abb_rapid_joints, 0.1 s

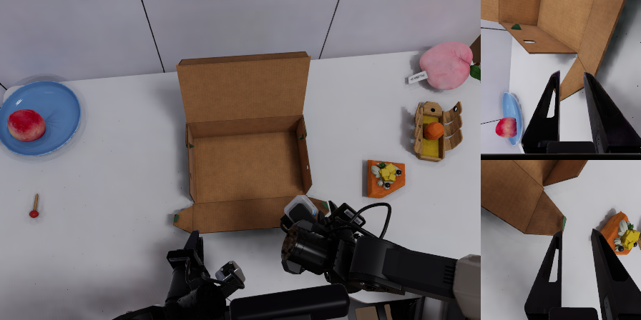R joints 64 94 -66 46 -42 15, 223 -136 121, 67 -11 -73, 47 -70 53, 24. L joints -75 86 -22 -21 52 35, 203 120 83, 85 -19 -49, -53 -21 -82, 21. Camera 74 50 870, 34 -4 -94, -11 -99 0
T_ROB_R: MoveAbsJ [64.1,93.8,-66.2,45.6,-42.1,15.5], vmax, fine, tool0;
T_ROB_R: g_MoveTo 24.1;
T_ROB_L: MoveAbsJ [-75.1,85.5,-21.8,-21.3,52.3,35.2], vmax, fine, tool0;
T_ROB_L: g_MoveTo 20.7;

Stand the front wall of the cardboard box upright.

T_ROB_R: MoveAbsJ [50.8,101.8,-86.7,60.7,-27.5,22.3], vmax, fine, tool0;
T_ROB_R: g_MoveTo 36.0;
T_ROB_L: MoveAbsJ [-76.7,89.8,-13.8,-38.3,47.6,48.8], vmax, fine, tool0;
T_ROB_L: g_MoveTo 27.1;
